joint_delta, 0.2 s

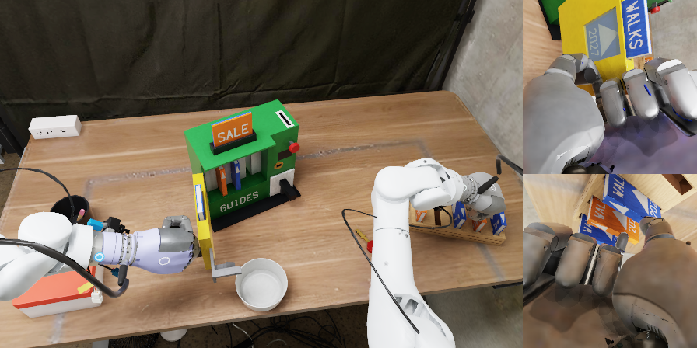R joints -33 19 18 -87 -118 -74 35, 495 -496 103, 22 -15 -96, 43 90 -4, 22, tips -61 -144 229, -58 -174 230, -30 -142 132, -9 -145 129, 10 -152 121. L joints -67 74 160 -109 109 12 45, 480 176 163, 83 -27 -48, -31 -95 0, 0, tips -46 170 207, -49 176 211, -24 157 120, -4 160 116, 15 165 107. Camera 35 94 876, 62 -11 -77, -18 -98 0

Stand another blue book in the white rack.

R500494499512527494475502i500500500r500500500 L500501504501501496501500t500499501i500500500r500500500l500500500
